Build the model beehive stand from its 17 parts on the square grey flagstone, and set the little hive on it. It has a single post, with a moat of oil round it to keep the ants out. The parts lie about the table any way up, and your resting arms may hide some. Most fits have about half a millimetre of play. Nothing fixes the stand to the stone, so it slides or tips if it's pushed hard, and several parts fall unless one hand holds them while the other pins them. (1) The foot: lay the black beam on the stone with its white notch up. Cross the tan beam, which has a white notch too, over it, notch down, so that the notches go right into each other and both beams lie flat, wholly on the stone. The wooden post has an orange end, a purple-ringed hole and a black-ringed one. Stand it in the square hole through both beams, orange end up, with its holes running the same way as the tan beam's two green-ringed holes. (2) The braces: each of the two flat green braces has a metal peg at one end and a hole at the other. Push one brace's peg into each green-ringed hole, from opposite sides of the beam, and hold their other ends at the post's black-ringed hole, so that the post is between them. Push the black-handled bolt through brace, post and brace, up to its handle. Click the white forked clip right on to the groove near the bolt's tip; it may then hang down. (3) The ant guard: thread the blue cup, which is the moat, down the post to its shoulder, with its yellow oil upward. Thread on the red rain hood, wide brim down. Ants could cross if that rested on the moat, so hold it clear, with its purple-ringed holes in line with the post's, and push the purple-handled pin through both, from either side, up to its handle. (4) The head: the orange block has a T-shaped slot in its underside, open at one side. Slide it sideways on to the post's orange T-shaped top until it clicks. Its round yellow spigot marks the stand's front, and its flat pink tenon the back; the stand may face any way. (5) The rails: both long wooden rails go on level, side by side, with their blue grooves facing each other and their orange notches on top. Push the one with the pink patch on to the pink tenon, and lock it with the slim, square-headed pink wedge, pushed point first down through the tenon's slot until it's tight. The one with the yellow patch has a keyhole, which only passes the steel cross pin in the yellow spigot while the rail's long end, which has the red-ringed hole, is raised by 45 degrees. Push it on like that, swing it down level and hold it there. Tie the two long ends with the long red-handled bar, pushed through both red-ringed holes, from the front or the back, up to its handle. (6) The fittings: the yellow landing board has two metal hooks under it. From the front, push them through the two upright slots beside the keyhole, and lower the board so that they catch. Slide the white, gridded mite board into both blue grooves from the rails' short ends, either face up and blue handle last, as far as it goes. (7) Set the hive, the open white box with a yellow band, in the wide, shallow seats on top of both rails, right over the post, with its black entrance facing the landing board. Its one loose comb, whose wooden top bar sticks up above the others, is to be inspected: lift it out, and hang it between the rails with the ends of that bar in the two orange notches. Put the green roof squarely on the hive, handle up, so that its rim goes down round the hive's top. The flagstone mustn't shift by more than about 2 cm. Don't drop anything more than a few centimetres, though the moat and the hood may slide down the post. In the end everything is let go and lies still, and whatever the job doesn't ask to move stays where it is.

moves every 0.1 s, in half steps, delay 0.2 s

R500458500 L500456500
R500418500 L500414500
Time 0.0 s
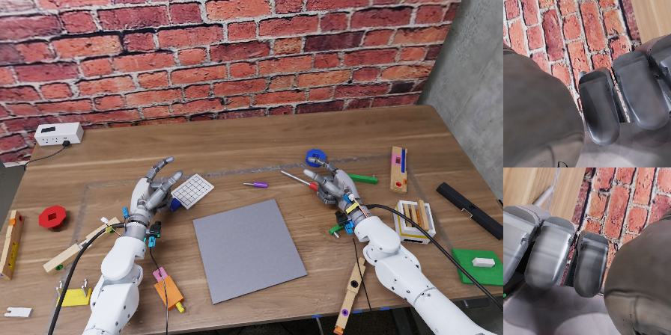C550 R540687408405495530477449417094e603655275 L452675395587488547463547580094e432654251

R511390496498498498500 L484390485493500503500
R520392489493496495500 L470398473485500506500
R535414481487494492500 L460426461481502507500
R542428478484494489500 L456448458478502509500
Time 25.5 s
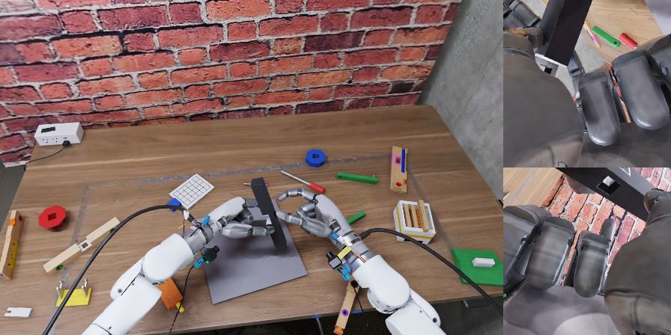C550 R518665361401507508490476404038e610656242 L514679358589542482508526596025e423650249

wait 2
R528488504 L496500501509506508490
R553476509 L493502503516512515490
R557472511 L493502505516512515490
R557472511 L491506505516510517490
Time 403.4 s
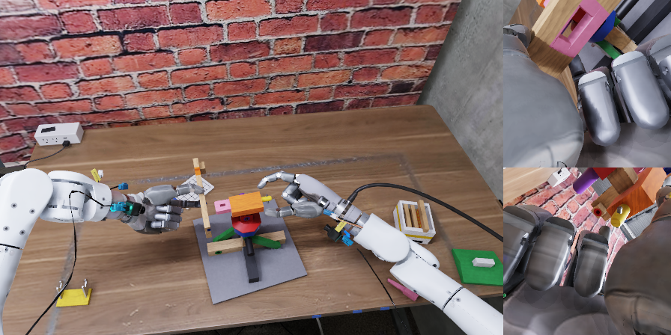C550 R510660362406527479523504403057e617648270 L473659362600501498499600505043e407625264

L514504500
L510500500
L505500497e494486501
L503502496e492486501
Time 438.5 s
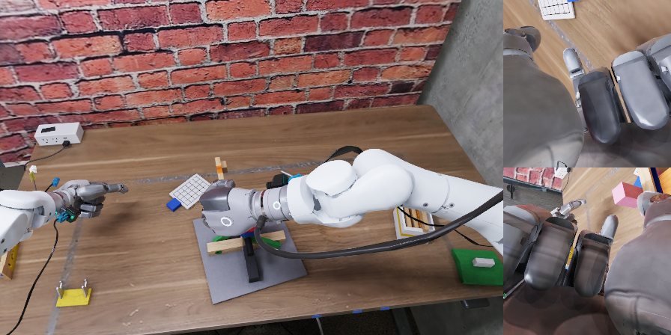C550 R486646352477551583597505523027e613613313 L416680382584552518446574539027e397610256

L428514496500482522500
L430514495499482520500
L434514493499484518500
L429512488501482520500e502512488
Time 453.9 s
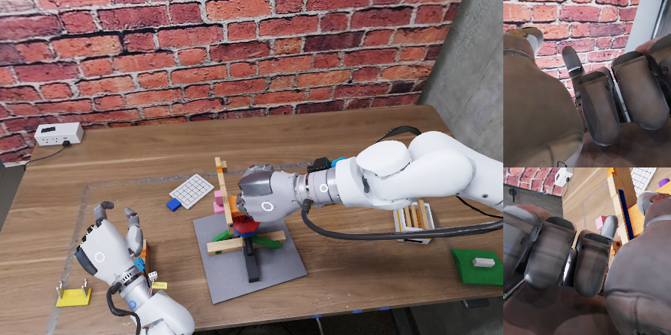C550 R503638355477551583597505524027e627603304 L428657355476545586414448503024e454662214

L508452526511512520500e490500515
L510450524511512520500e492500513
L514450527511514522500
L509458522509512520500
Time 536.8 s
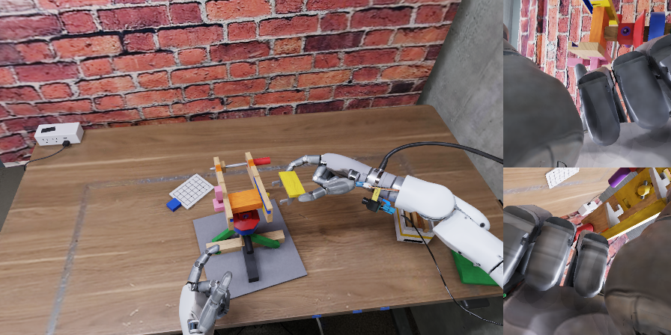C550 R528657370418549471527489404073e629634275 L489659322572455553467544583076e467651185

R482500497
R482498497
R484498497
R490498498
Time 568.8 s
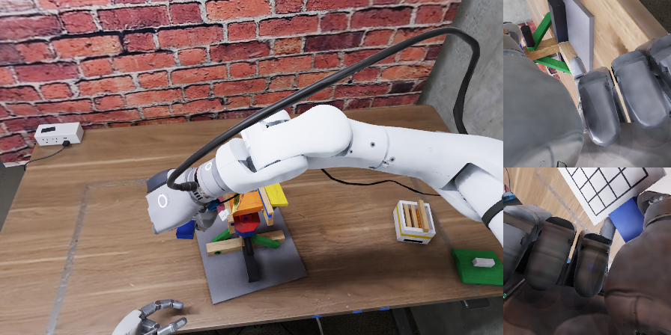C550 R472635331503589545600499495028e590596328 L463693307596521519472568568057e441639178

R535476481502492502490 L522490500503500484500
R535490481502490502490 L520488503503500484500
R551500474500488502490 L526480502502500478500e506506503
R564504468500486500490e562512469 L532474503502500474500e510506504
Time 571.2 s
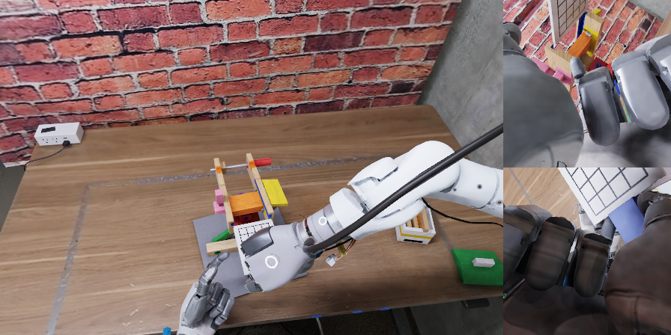C550 R509652316490590543597500523028e625603306 L487662324564433538525565572057e469649183

R498496502 L510490512499496494500
R498496502 L510490512499496494500
R498496502 L510490512499498494500
R498496500 L510490512499498494500e505502505
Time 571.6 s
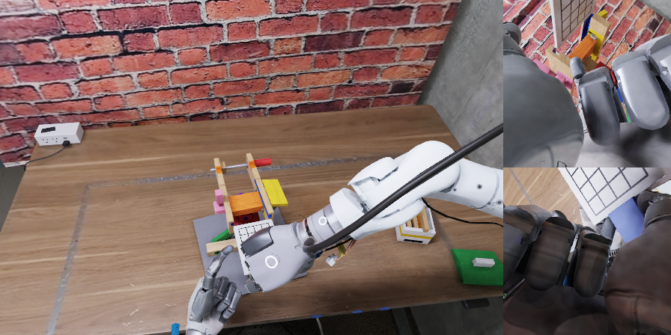C550 R509652316490590543597500522028e625603306 L489660326559430540527564572057e472650184

L507492509
L504496503
hold
hold
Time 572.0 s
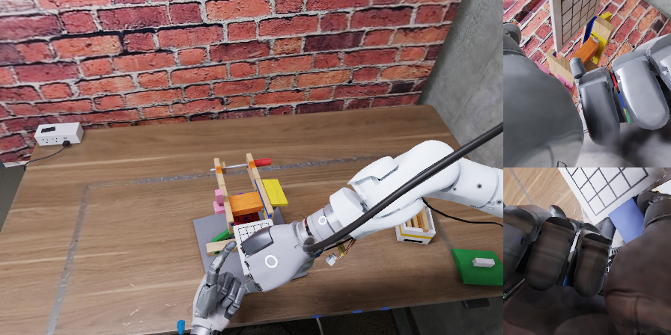C550 R509652316490590543597500523028e625603306 L490659328556428541528564572057e474650185

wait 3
R500502500504500499490
R500504500507500497490
R499504506
R496504510
R498504512
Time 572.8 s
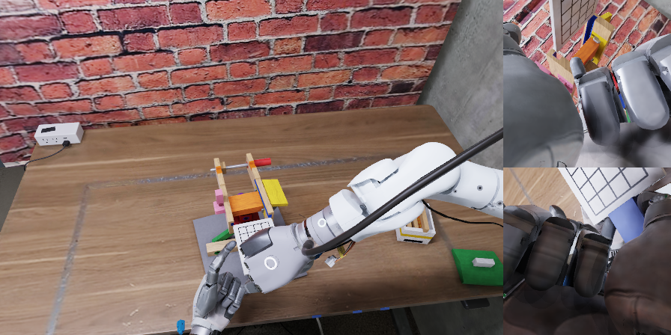C550 R509652316490589545597499523028e625603306 L490659328556428541528563572057e473650185

R500502510
R498502510
R498502510
R498502512
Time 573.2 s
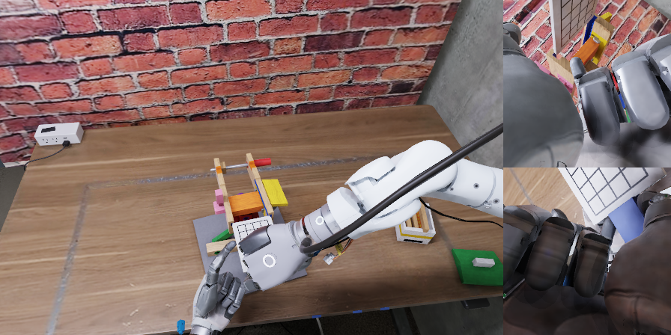C550 R509652318490589545597499523028e624603307 L490659328556428541528564572057e473650185

R498502514
R497502516
R498502514
R498502512
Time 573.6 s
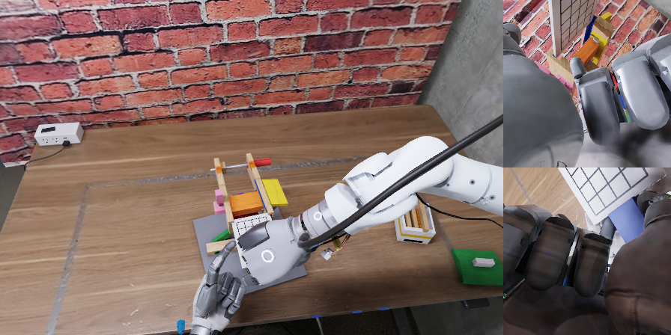C550 R508652320490589545597499523028e623603308 L490659328556428541528564572057e473650185

R498502510
R501502508
R501502504
hold
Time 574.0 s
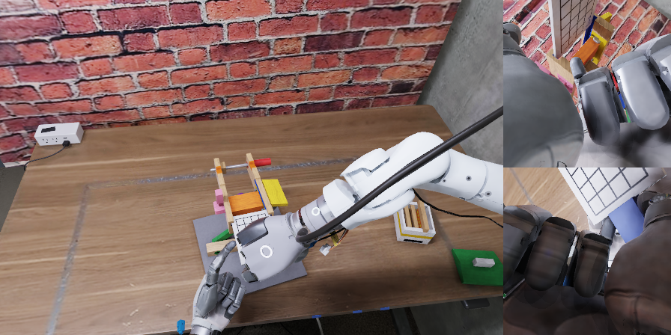C550 R508652322490589545597499523028e622603309 L490659328556428541528564572057e473650185

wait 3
R499502508
R498502514
R496500514
R496500514
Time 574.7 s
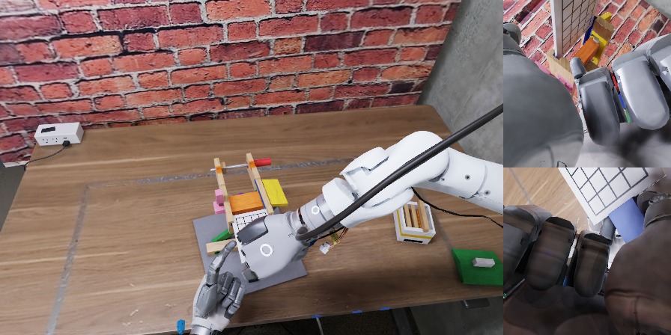C550 R508652323491589545597499523028e622603309 L490659328556428541528564572057e473650185

R496500514
R498502514
R498502514
R496500514
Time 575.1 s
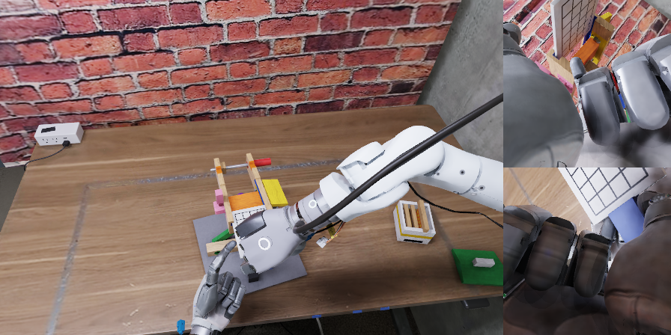C550 R507652325491589545597499523028e621604310 L490659328556428541528564572057e473650185

R496500514
R496500514
R496502514
R496500514
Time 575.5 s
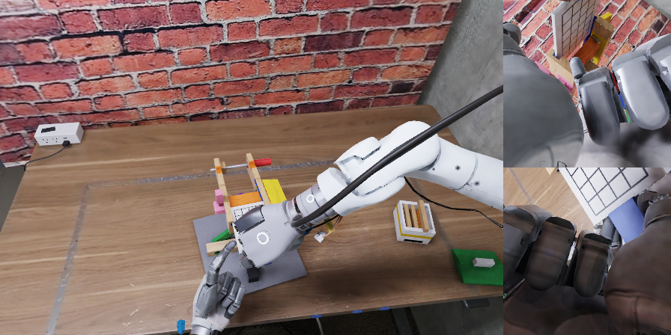C550 R506652328491589545597499523028e619604311 L490659328556428541528564572057e473650185

R498500514
R497500516
R496502514
R496500514
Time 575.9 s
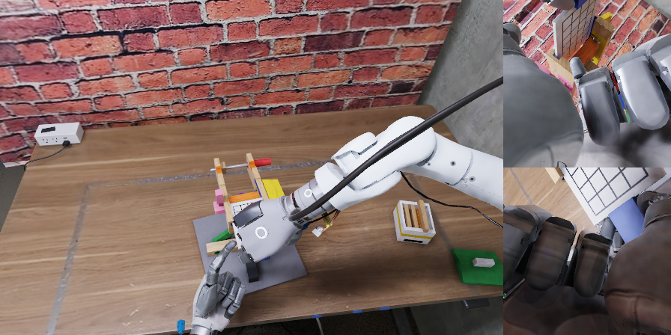C550 R506653330491589545597499523028e618604312 L490659328556428541528564572057e473650185

R496500514
R496500514
R496502514
R496502514
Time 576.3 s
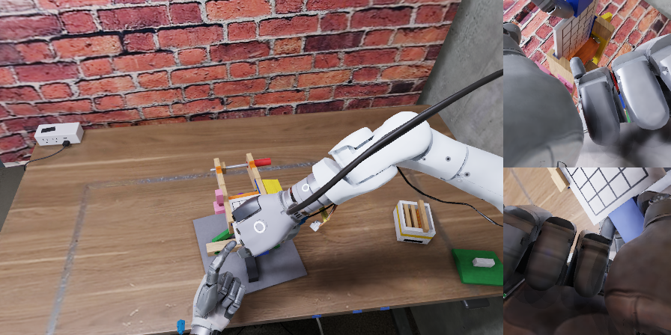C550 R505653333491589545597499523028e617604313 L490659328556428541528564572057e473650185

R498500514
R498500514
R495500515
R496500514
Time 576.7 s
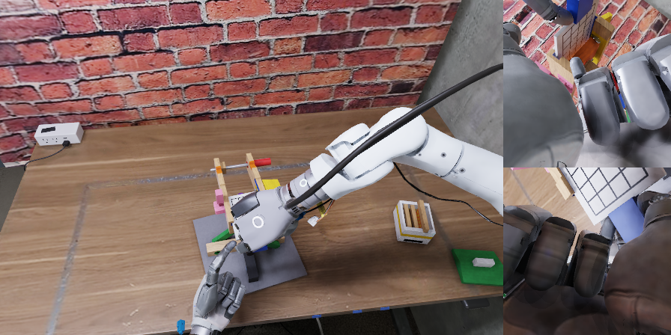C550 R504653336491589545597499523028e615604314 L490659328556428541528564572057e473650185

R496500514
R498502514
R498502514
R496500514
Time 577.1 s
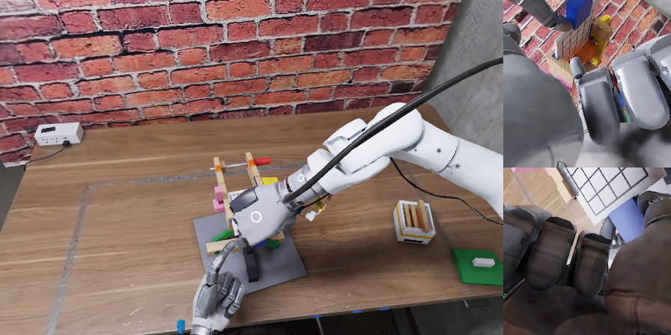C550 R504653338491589545597499523028e614604315 L490659328556428541528564572057e473650185

R495500515
R498500514
R498502514e495486507
R495502515e495484507
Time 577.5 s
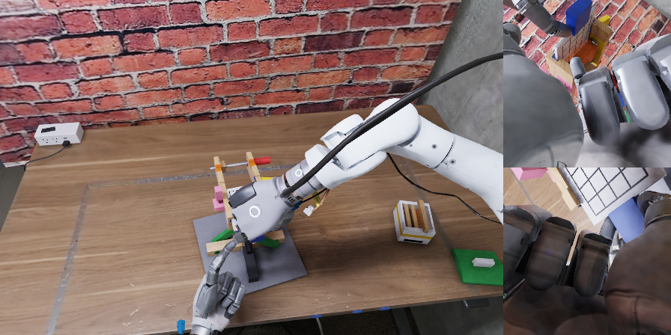C550 R503653341491589545597499523028e612604316 L490659328556428541528564572057e473650185

R497500516
R497500516
R498500514
R498500512
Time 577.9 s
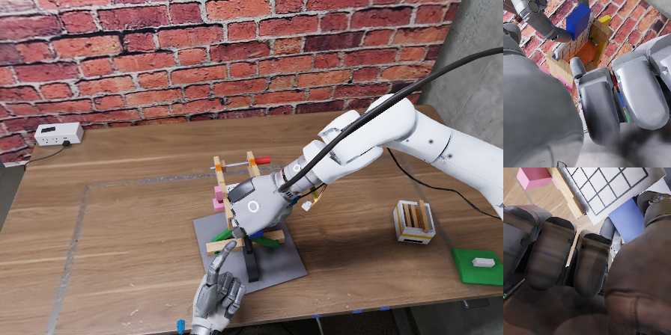C550 R502653343491589545597499523028e611602318 L490659328556428541528563572057e473650185

R498500510
R499500508
R499500504
hold
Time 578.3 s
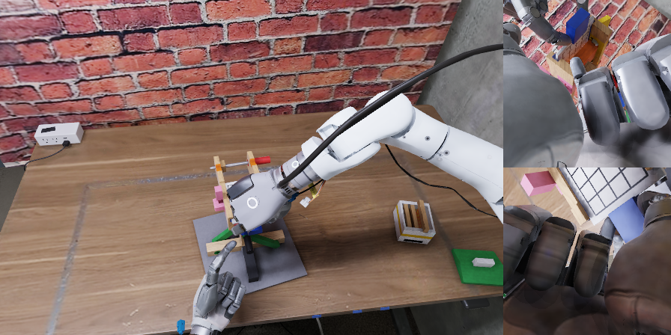C550 R502653345491589545597499523028e610602318 L490659328556428541528563572057e473650185

hold
R499498504496500499490
R501496506494502499490
R501496506
R501500506
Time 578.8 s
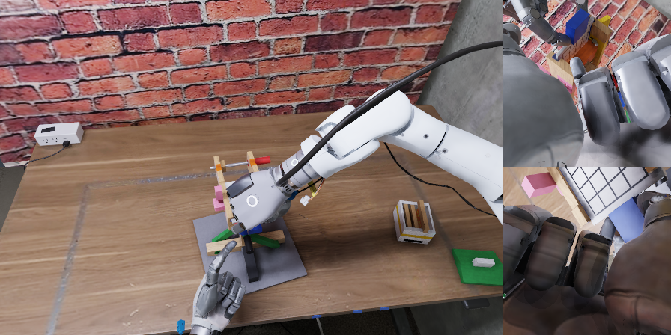C550 R502653346491589544597499523028e610602319 L490659328556428541528563572057e473650185

R497502506
R495502503e499486504
R497502504e501482504
R501502504
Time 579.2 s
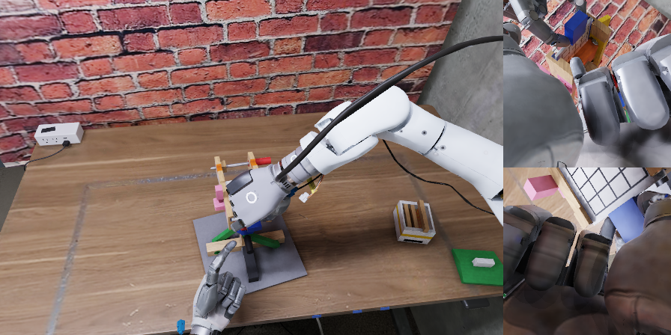C550 R501653346491590543598499522028e609601319 L490659328556428541528563572057e473650185

R503500505
R503498507
R503500507
R501502506
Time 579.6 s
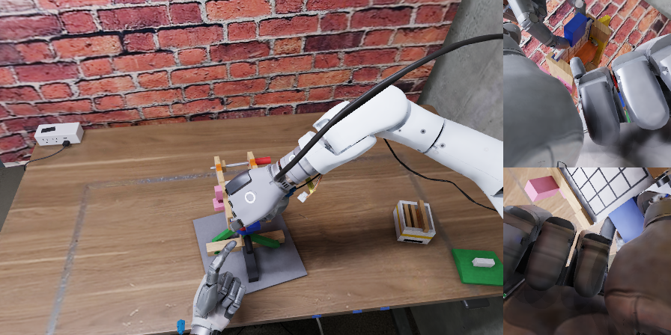C550 R501653347491590543597499522028e609599320 L490658328556428541528563572057e473650185

R499502506
R499500504e500490502
Re502488502
R501500504
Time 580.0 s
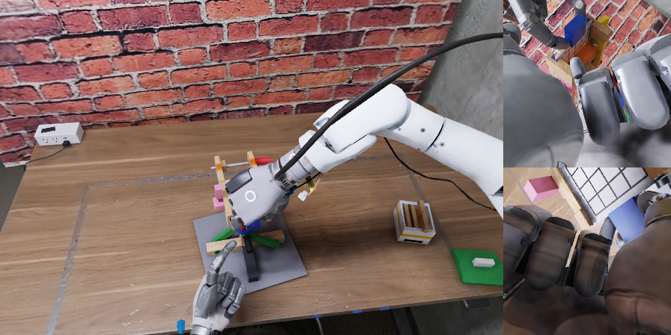C550 R501653347491590543597499522028e609599320 L490658328556428541528563572057e473650185

R502500502
R502500502
hold
hold
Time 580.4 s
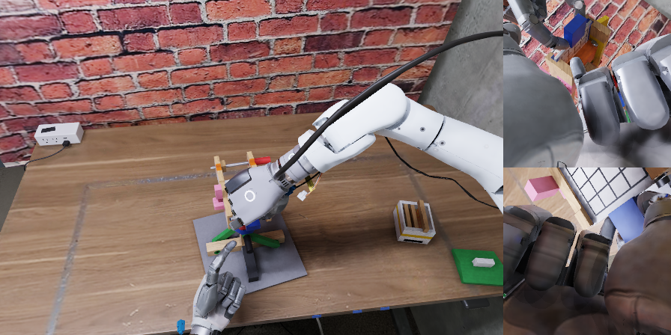C550 R501653347491590543597499522028e609598320 L490658328556428541528563572057e473650185

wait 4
R502500502498500500490
R502498502496500499490
R499498506
R498500510
R499500508
R499502506
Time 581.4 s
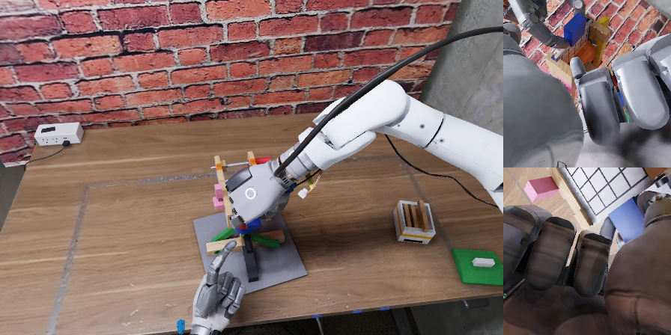C550 R501653348491591541597499522028e608597320 L490658328556428541528563572058e473650185

R499502504
R499502504
R499500504
R499500504
R499502504
R499502504
R499500504
R499500504
R499502504
R499502504
R499500504
R499500504
R499502504
R499502504
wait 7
R500500498
R503498494
R502496490496500499490
R500496486492500499490
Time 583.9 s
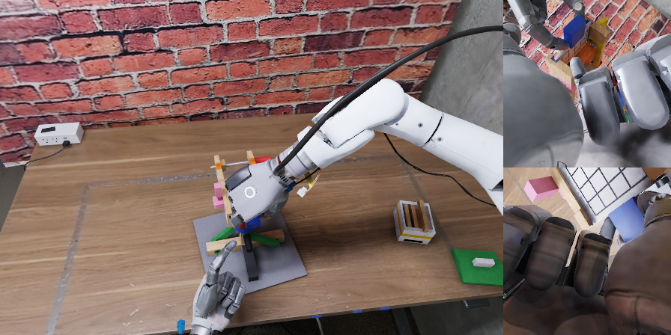C550 R501653349491591541598499522028e608597321 L490658328556428541528563572058e473650185

R500498490
R499500492
R501500492
R499500492
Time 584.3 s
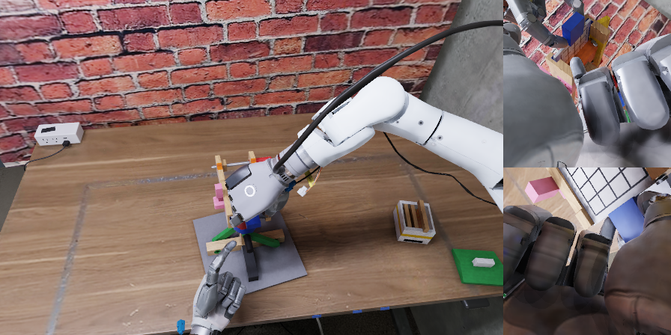C550 R501652348492592539598499521028e608597321 L490658328556428541528563572058e473650185

R499500494
R499500494
R501500494
R501500494
R501500494
R499500494
R499500494
R501500494
R501500494
R499500496
R499500496
R501500496
R501500496
R501500496
R499500496
R499500496
R501500496
R501500496
R499500496
R499500496
hold
R498502498502500500490
R498504500
R497504504
R497502508
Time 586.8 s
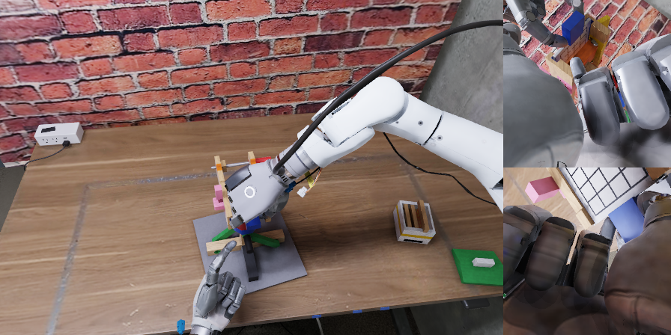C550 R501652347492592539598499522028e608597321 L490658328556428541528563572058e473650185

R497502504
hold
hold
hold
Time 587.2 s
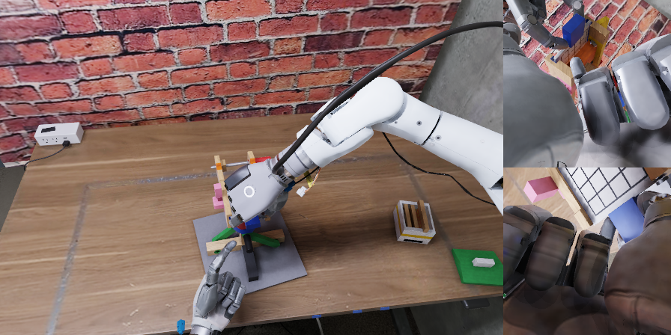C550 R501653348492592539598499522028e607597321 L490658328556428541528563572058e473650185

R499500504
R499500506
R499500508
R499500508
R499500508
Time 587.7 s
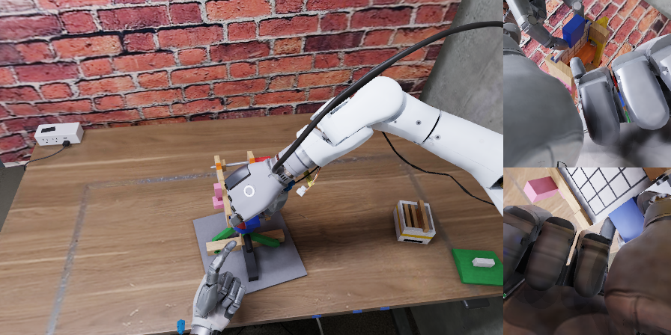C550 R501653348492592539598499522028e607597321 L490658328556428541528563572058e473650185

R501500506
R501500506e504490499
R501500506
R501500504
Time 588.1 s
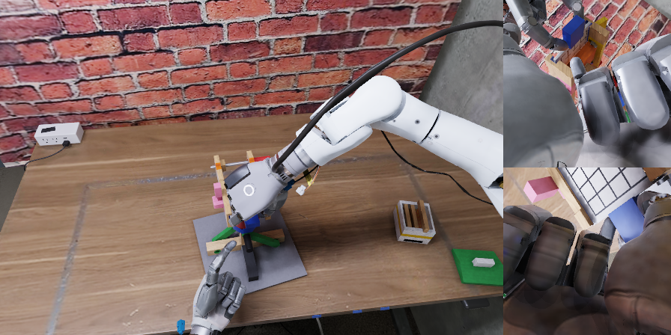C550 R501653349492592539597499522028e607597321 L490658328556428541528563572058e473650185

R501500504
R501500506
R501500506
R501500506
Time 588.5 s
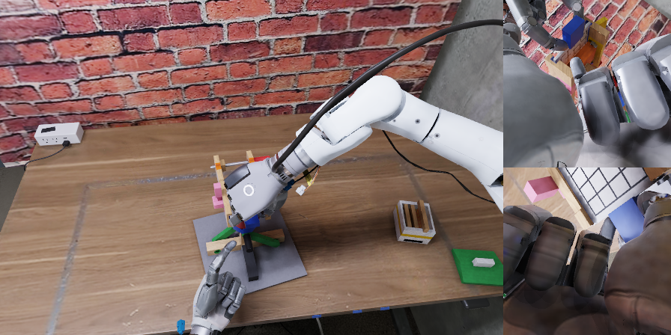C550 R501653349492592539597499522028e607596321 L490658328556428541528563572058e473650185

R501500506
R501500506
R501500504
R501500504502502500519
R499500504502502500519
R499500504502500500517
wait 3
